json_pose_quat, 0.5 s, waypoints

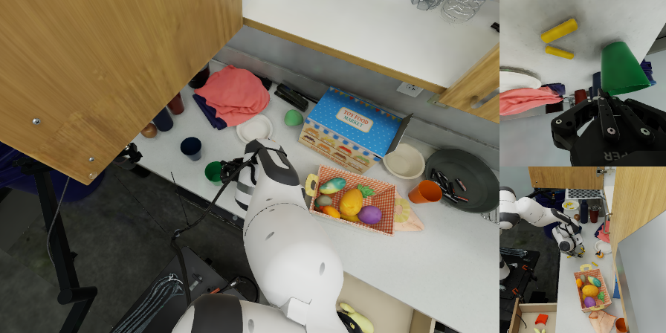R 493 346 283, 3 82 -57, -97 16 17, 3. Camera 279 62 1053, 31 24 -92, 61 -79 0
{"arm": {"position": [0.493, 0.346, 0.283], "rotation": [0.299, -0.544, 0.700, 0.355], "gripper": 0.003}}

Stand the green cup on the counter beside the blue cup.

{"arm": {"position": [0.504, 0.354, 0.277], "rotation": [0.301, -0.542, 0.699, 0.357], "gripper": 0.000}}
